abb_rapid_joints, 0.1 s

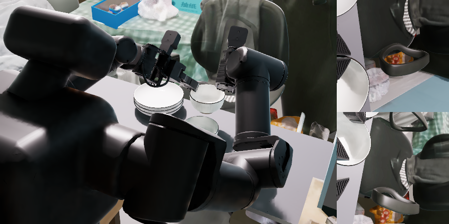R joints -50 -13 22 -82 -61 69 -30, 685 -75 198, 67 27 -69, 27 -96 -11, 25. L joints -56 12 -29 -64 53 58 20, 721 60 140, 67 -26 -70, -22 -96 15, 3. Camera -361 -437 883, 71 39 -58, 48 -88 0
T_ROB_R: MoveAbsJ [-50.5,-13.3,21.5,-81.6,-60.7,69.3,-30.0], vmax, fine, tool0;
T_ROB_R: g_MoveTo 25.0;
T_ROB_L: MoveAbsJ [-55.9,11.7,-29.4,-64.3,53.4,57.8,20.1], vmax, fine, tool0;
T_ROB_L: g_MoveTo 3.3;

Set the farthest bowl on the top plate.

T_ROB_R: MoveAbsJ [-39.0,-20.2,14.1,-99.2,-67.8,74.9,-36.0], vmax, fine, tool0;
T_ROB_R: g_MoveTo 26.1;
T_ROB_L: MoveAbsJ [-54.8,13.9,-28.0,-66.2,54.2,58.1,20.2], vmax, fine, tool0;
T_ROB_L: g_MoveTo 0.0;
